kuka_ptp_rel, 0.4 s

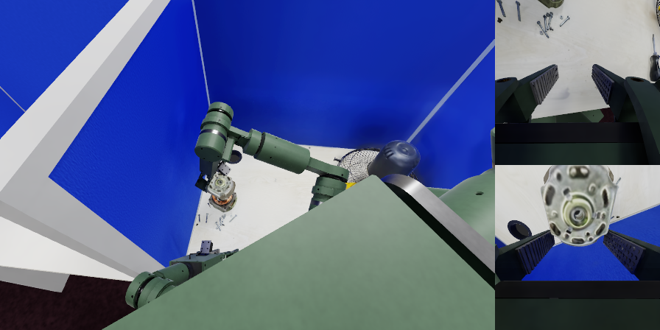R joints 137 -104 44 70 22 -101 20, 528 -137 136, 18 10 -98, -52 86 0, 77. L joints -65 -118 154 -99 25 79 -18, 303 -77 79, 18 -50 -85, -54 -77 34, 56. Torso joints 270. Base. Head -30 55. Camera 106 -34 828, 50 -29 -82, -49 -87 1

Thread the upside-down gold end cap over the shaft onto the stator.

R: PTP_REL {A1 -0.36, A2 0.16, A3 -0.11, A4 0.32, A5 -0.30, A6 0.11, A7 0.31}
R: GRIP(65.1)
L: GRIP(56.4)
